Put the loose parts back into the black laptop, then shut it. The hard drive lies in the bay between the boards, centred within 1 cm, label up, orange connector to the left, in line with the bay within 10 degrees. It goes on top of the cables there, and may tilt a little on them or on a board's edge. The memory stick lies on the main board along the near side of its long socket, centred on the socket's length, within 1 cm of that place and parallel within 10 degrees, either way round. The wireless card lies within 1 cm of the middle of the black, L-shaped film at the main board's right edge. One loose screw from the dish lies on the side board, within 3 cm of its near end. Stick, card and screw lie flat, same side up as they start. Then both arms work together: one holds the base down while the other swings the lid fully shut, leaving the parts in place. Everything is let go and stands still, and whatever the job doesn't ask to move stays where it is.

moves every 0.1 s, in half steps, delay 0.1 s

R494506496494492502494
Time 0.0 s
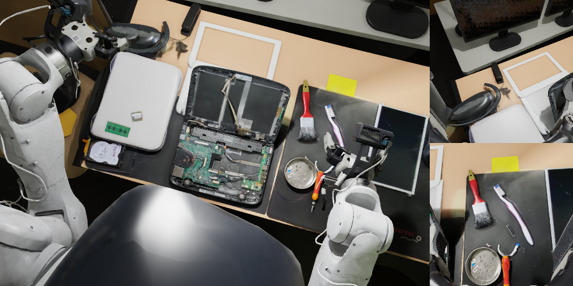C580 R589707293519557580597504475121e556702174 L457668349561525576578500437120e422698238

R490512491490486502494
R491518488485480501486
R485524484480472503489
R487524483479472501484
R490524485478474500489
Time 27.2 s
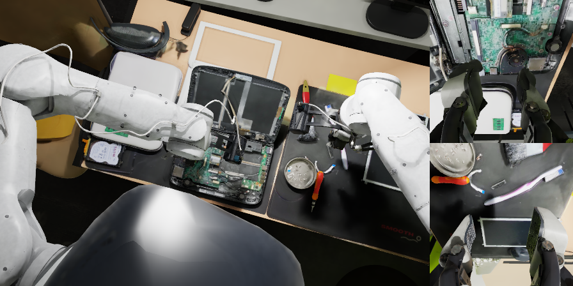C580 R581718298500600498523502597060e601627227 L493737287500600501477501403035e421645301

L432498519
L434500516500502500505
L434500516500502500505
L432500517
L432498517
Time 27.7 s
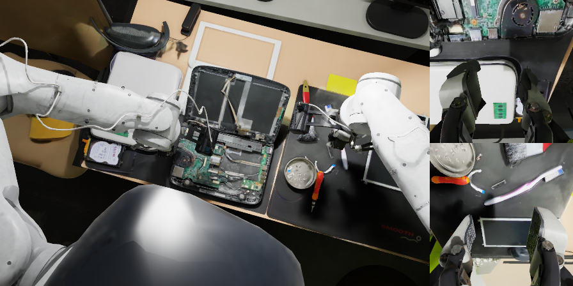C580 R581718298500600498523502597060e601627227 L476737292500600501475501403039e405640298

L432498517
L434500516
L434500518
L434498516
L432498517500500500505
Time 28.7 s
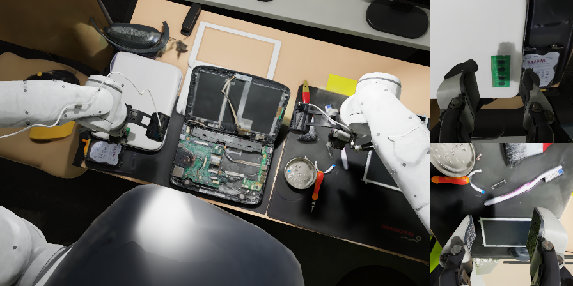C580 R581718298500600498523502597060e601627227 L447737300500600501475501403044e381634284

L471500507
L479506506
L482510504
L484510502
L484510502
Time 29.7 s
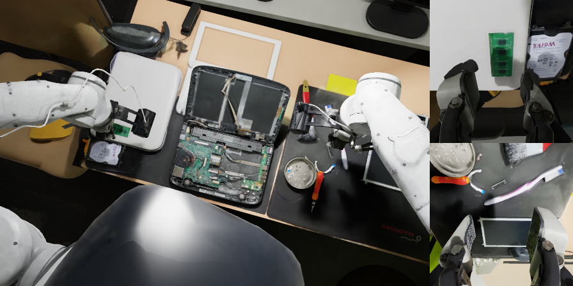C580 R581718298500600498523502597060e601627227 L438739303501600501475501403044e377633279

L497502499
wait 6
L497514499
L499526498
L500528496
L501522497
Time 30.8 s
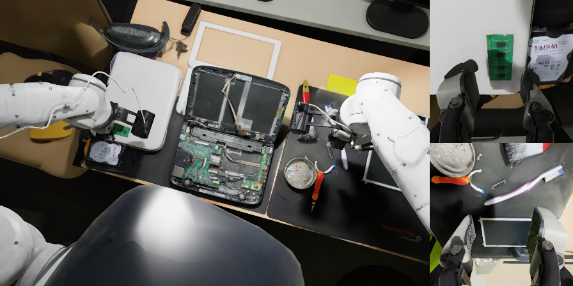C580 R581718298500600498523502597060e601627227 L438743302500600501475501403044e378633280

L501516497
L501514497
L502514499
L502510499
L502508499
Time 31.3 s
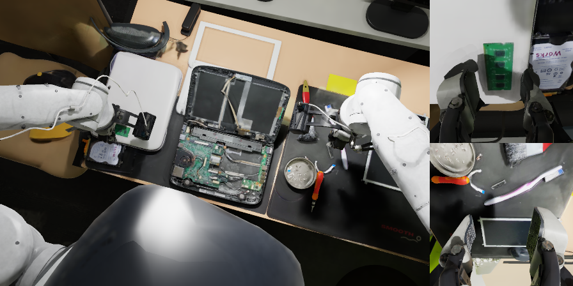C580 R581718298500600498523502597060e601627227 L438747302500600501475501403044e379635281

L502508499
L502508499
L502508499
L502504499
L502504499
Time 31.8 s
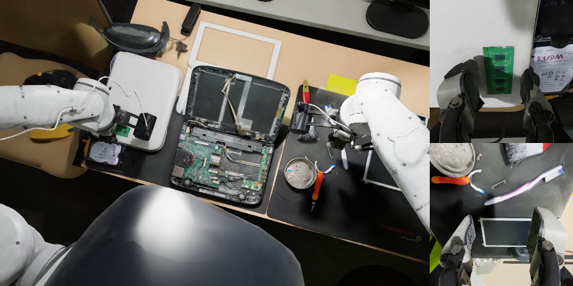C580 R581718298500600498523502597060e601627227 L438748302500600501475501403044e380635282

L502504499
L501504497
L499504498
L499504498
L499504498
L499504498
L499502498500502500476
L499502498500502500476
L499502496500500500484
L499502496500500500493
L499502496498500501493
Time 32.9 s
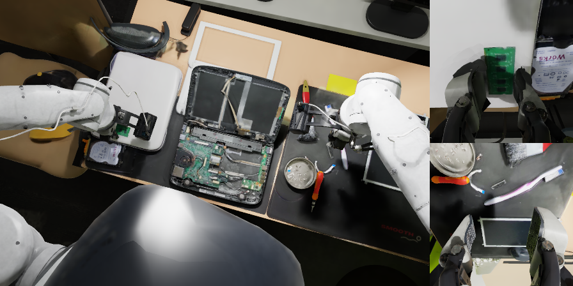C580 R581718298500600498523502597060e601627227 L438748303501600502474502403028e380635282

L499502496498500501493
L499502496
L499502496
L499502496
L499502496
L504476494
L511448494
L541454495
L564476493
L574492487
L574498487
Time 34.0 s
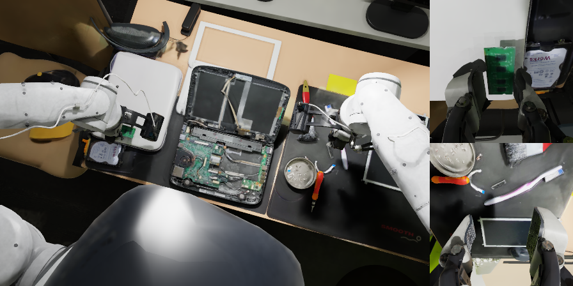C580 R581718298500600498523502597060e601627227 L445741300499600501475501403028e382635284

L574500485501500497490
L572502486e542530527
L571502484e546534526
L571502484
L571502484
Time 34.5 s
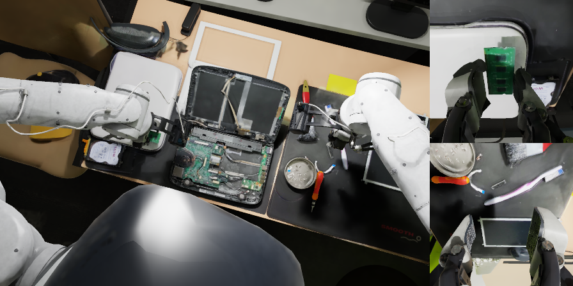C580 R581718298500600498523502597060e601627227 L463741297500600501475501403027e394641292

L572502486
L571502484500498500490
L570502487
L571504484
L569502485
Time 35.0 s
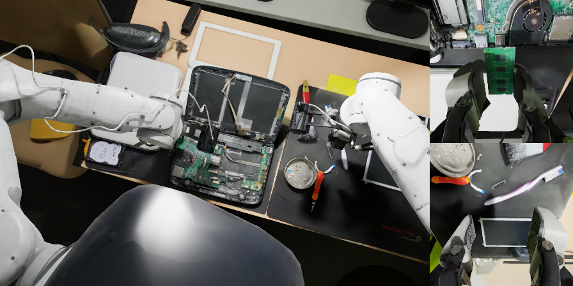C580 R581718298500600498523502597060e601627227 L480742293500600502476502403027e408647298

L543500490
L536504493
L538508492
L543506488
L526504495
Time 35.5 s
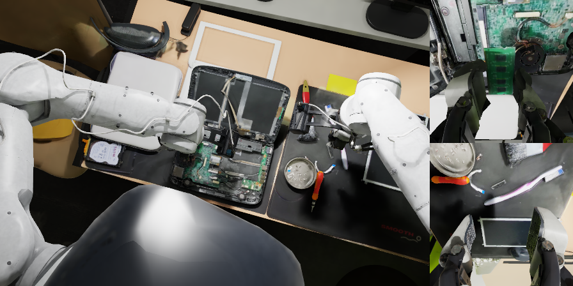C580 R581718298500600498523502597060e601627227 L492743291500600502476502403027e419650300

L514512497
L507518497e516496503
L507518495e517494504
L506512500
L507512502
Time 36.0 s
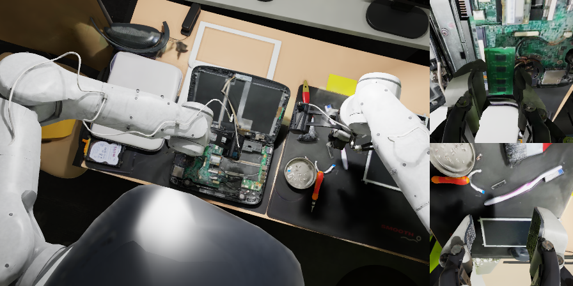C580 R581718298500600498523502597060e601627227 L495747290500600501476501403027e423651300

L506512500
L504514499
L505512496
L503506497
hold
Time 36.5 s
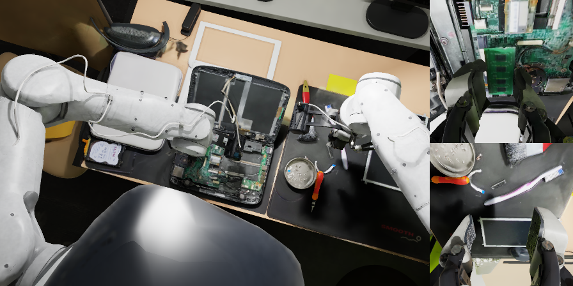C580 R581718298500600498523502597060e601627227 L496750290500600501476501403027e425652300

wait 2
L502506499
L500512500
L499514498
L499514496
L499510498
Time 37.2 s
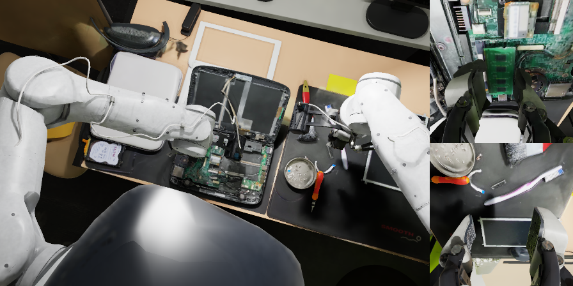C580 R581718298500600498523502597060e601627227 L496752290500600502476502403027e426653299

L499506498500498500514
L500502500500498500510
L502500499499500498507
hold
hold
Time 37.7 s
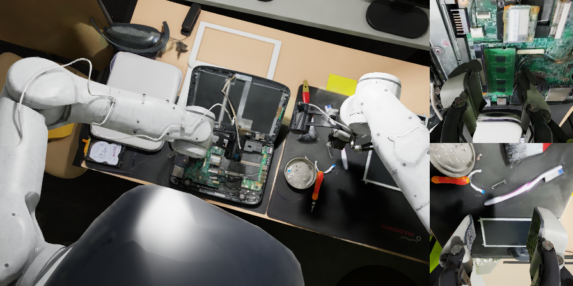C580 R581718298500600498523502597060e601627227 L496753290501600502477502403036e426653299

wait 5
L497468499
L496438500
L480428503502500499507
L458434501504500499507
L440462499506498498512
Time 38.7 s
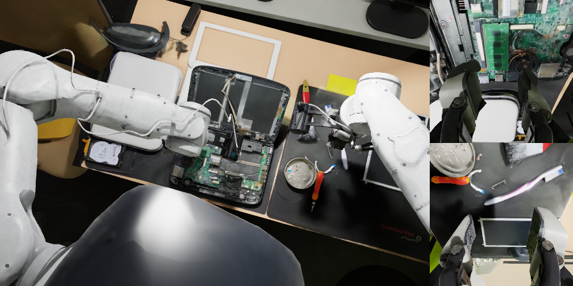C580 R581718298500600498523502597060e601627227 L492742289501600502476502403040e420649300

L435484497506498498509
L429496492506500500513
L430498494506500500510
L429498492504500500514
L427498493504498499509
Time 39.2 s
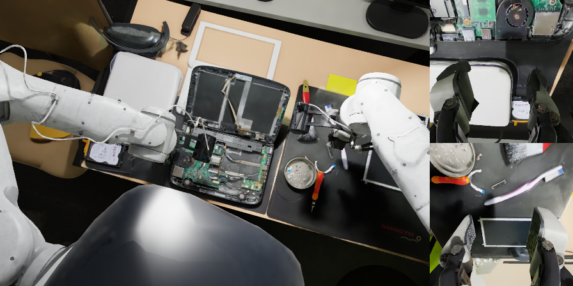C580 R581718298500600498523502597060e601627227 L475739288502600507477507403059e403643296

L427500493506500498513
L427500493504500500509
L427500489503498501514
L428500491504498499509
L426502489504500499513
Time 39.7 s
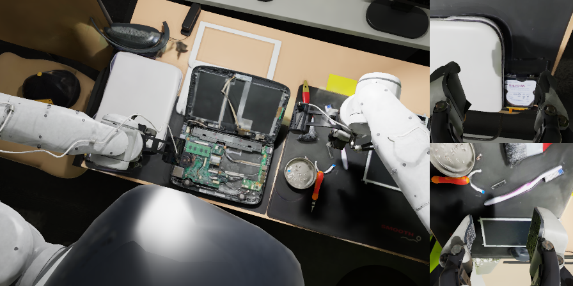C580 R581718298500600498523502597060e601627227 L457738288503599513477513404078e386638287

L425502488504500500509
L425502488504498500514
L429502488504498499510
L456502491500498500506
L460502491501498502509
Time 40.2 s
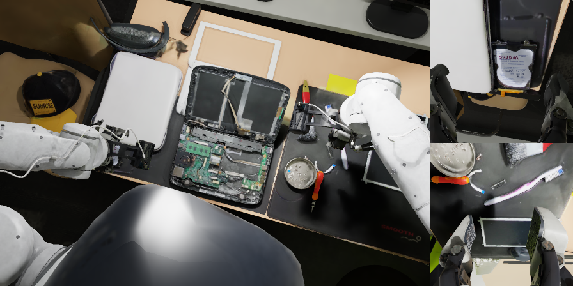C580 R581718298500600498523502597060e601627227 L440739286505598517477518404096e372631272

L459502494502500499508
L456504491502498499506
L471502496
L483510494
L489518498
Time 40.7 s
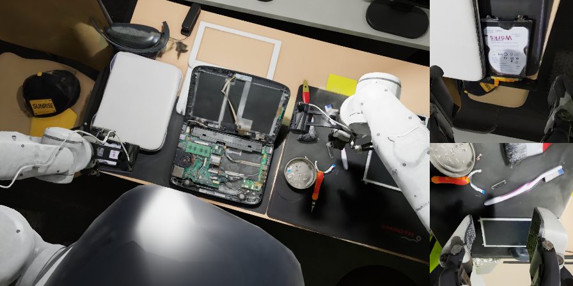C580 R581718298500600498523502597060e601627227 L431739285505598519477520405105e367628264

L489520498
L491516499
L491514499
L492514501
L491514499
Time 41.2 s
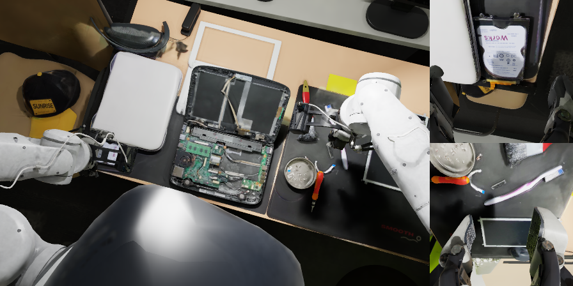C580 R581718298500600498523502597060e601627227 L429743285505598519477520405105e367629265

L494512500
L496508500
L498504501
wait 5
L496518484503498501500
L493534471504496500500
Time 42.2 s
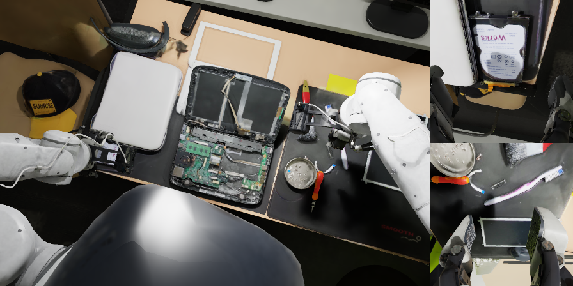C580 R581718298500600498523502597060e601627227 L429745285505598520478521405105e368629266

L493526471
L494524479
L497528486
L496530484500498500500
L496522489
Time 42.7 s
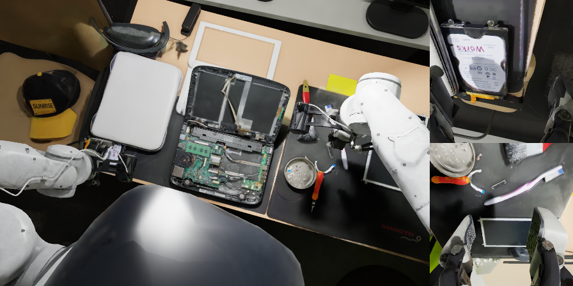C580 R581718298500600498523502597060e601627227 L428752280505598522480522405105e370633269

L497518493
L499516496
L499516498
L500514500
L500512500
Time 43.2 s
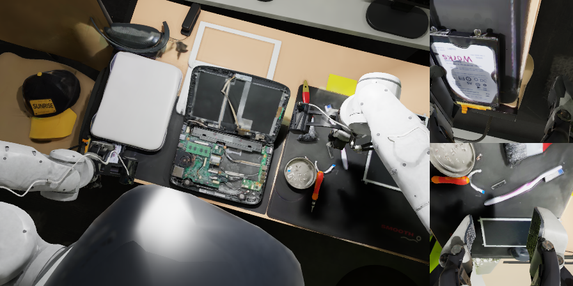C580 R581718298500600498523502597060e601627227 L427757278505597522480522405105e372635272

L499510498
L497508499
L497508499
L499504498
hold
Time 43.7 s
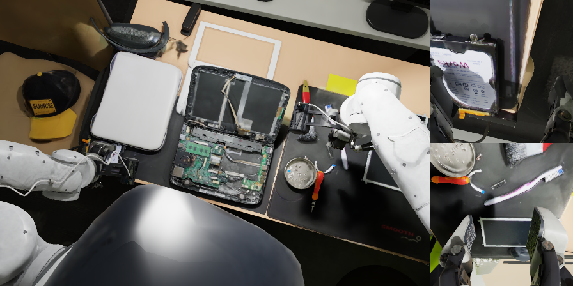C580 R581718298500600498523502597060e601627227 L427759278505597522480522405106e373637273

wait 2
L497502493
L495502487
L495502487
L496502482
L494502479
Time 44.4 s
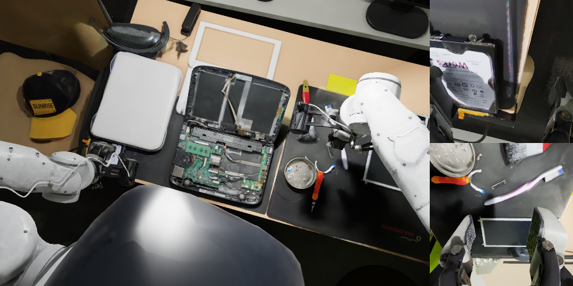C580 R581718298500600498523502597060e601627227 L427759278505597523481523405106e373637273

L494502479
L494502479
L493502477
L492502479
L494500485
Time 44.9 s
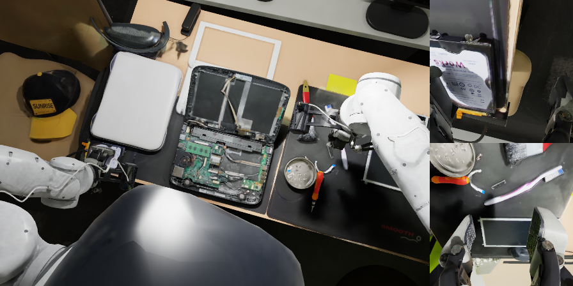C580 R581718298500600498523502597060e601627227 L427759275505597523480524405107e373637273

L496500489
L496502491
L495502493
L495502493
L497502493
L497502493
L495502493
L496498489
L494496485
L498486494494500502500
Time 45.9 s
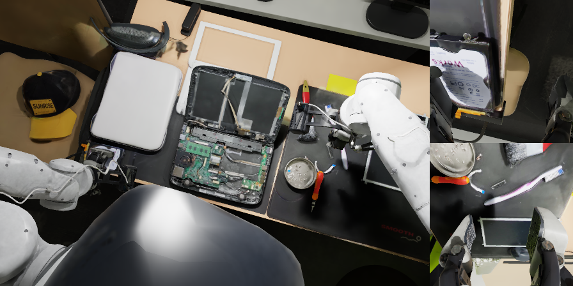C580 R581718298500600498523502597060e601627227 L426759273505597522480523405107e372637272

L504474509492500501500
L514466531485500501500
L517466539476500505500
L517472545485500501470
L512484543497500499470
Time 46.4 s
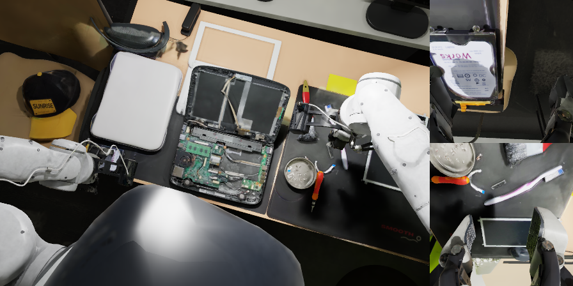C580 R581718298500600498523502597060e601627227 L427753274501600505479506402101e371633271

L505490526498500501480
L506492521498500501495
L506492521
L504492522498500501500
L505492519
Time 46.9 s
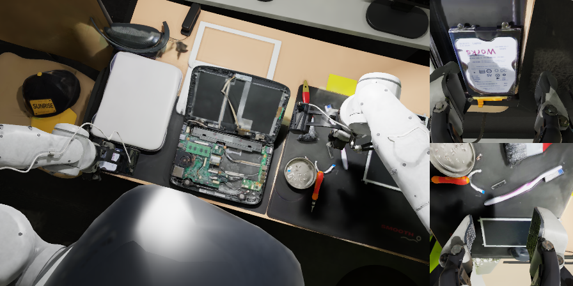C580 R581718298500600498523502597060e601627227 L428751279501600502480502402077e371632272

L506494517
L504496509
L502498506
L502498506
L502498506
L502498506
L502498506
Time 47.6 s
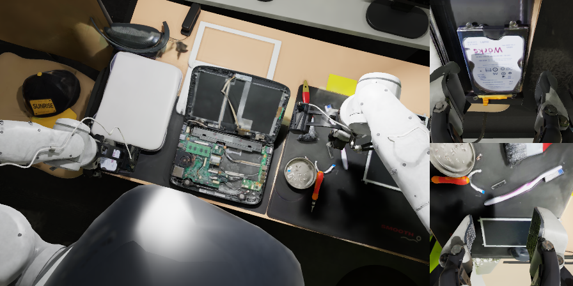C580 R581718298500600498523502597060e601627227 L429750281501600502479502402077e372632272

hold
hold
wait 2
L501508502
L500516504
L499518503
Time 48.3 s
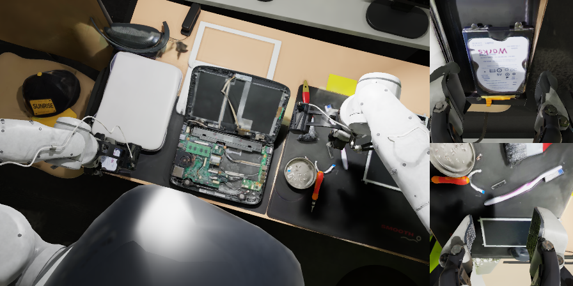C580 R581718298500600498523502597060e601627227 L429751282501600502479502402077e372633273

L498518501498500501500
L497510499
L497508497
L498510494
L498510494
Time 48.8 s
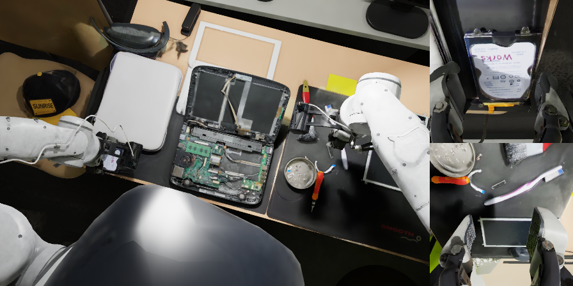C580 R581718298500600498523502597060e601627227 L429753283501600502479502402077e373634275

L499510496
L497510497
L497508497
L497506497
L499504496
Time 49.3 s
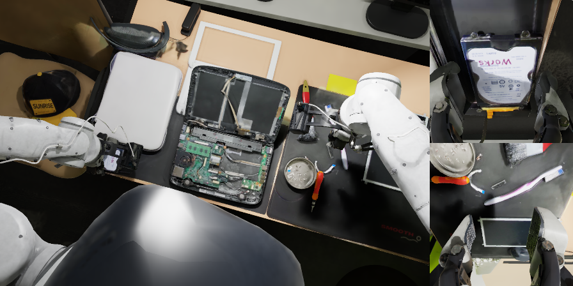C580 R581718298500600498523502597060e601627227 L429755283501600501479501402077e374635275

L499502496
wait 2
L499500498500500500478
L499500498500500500478
L499500498500500500486
L499500498500500500489
